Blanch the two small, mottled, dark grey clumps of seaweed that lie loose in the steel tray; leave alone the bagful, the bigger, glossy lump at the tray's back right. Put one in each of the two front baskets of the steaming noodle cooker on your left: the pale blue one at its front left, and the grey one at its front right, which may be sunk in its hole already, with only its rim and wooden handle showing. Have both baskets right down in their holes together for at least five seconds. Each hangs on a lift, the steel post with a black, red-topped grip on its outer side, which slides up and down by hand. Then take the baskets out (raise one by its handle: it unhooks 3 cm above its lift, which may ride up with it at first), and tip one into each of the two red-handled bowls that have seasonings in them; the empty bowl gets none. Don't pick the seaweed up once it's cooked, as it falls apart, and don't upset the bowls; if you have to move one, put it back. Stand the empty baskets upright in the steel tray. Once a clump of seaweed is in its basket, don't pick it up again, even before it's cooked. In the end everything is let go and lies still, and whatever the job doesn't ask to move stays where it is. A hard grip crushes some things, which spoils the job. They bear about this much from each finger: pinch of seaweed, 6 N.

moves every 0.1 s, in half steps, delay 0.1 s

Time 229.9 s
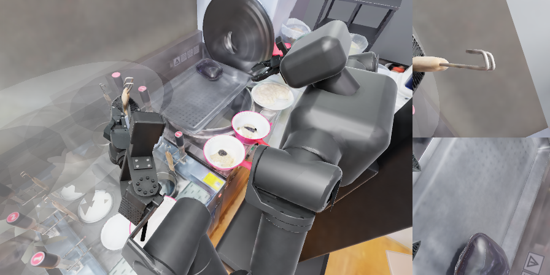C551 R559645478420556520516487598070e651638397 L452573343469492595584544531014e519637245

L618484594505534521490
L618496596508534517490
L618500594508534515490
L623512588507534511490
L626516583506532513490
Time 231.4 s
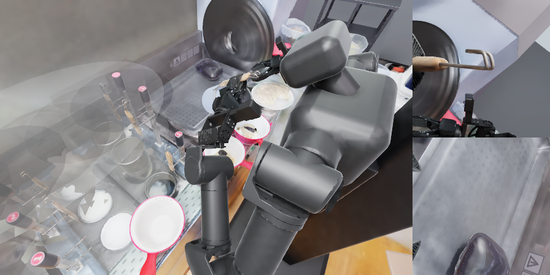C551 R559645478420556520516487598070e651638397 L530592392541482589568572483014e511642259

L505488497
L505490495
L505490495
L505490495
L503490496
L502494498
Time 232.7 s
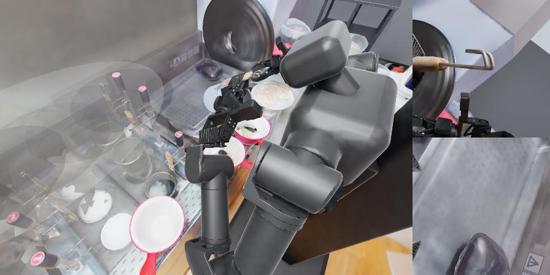C551 R559645478420556520516487598070e651638397 L532590392543480588565574485014e511643260

L573574500524518530490
L590592495531522539490
L596600490535524539490
L589598486537524538490
L573594482537520538490
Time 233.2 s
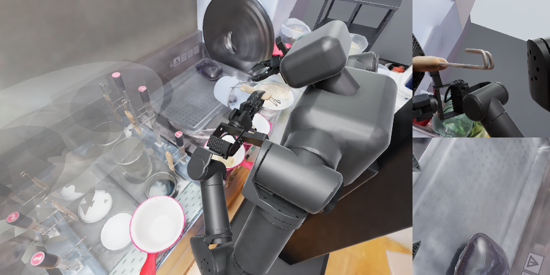C551 R559645478420556520516487598070e651638397 L553609389564474572536593501014e514646266

L559592482537516540490
L543588482531506539490
L531586482525498536490
L532580472521492533490
L540570463521488533490
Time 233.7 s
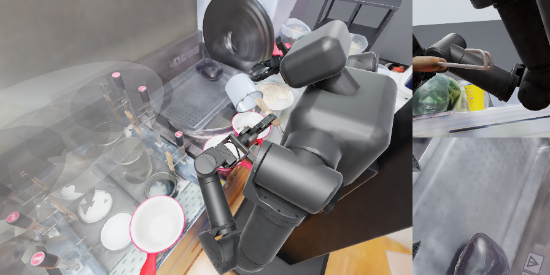C551 R559645478420556520516487598070e651638397 L567633383578483560501596526014e521650272

L531548466524492532490
L520532475524498532490
L506522485528502532490
L504518484528504532490
L502512486523504525490
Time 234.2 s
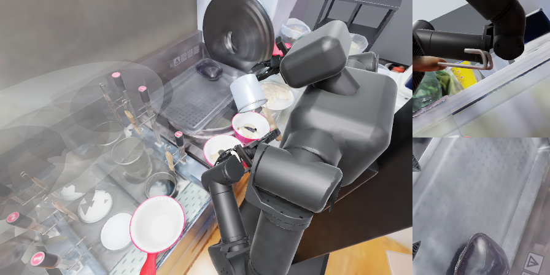C551 R559645478420556520516487598070e651638397 L572646377580494560472584546014e526648262

L504506488520506519490
L503502494511504510490
hold
hold
hold
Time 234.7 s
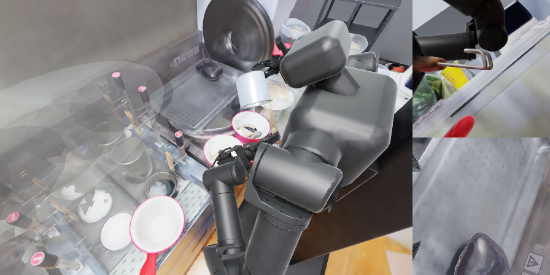C551 R559645478420556520516487598070e651638397 L572647375582497557465575555014e522646259

hold
hold
hold
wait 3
L477478503492498489490
L453456505483498475490
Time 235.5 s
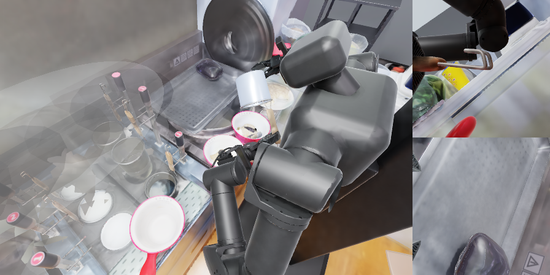C551 R559645478420556520516487598070e651638397 L572646375582496557466577555014e521646260

L426442512478498469490
L417438512475500464490
L415438518475500464490
L416446522475502464490
L417448527473504466490e417474527
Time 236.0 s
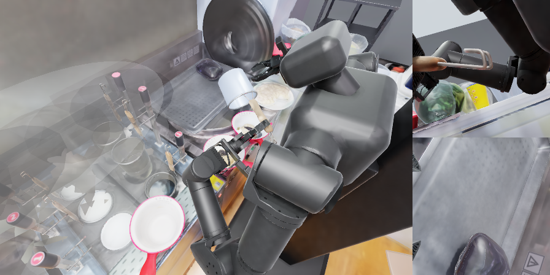C551 R559645478420556520516487598070e651638397 L555630377579482558494593537014e514647268

L423450529468506467490e406460519
L426454538464506469490
L429454542462504468490
L428452550458502468490
L429450557456502467490
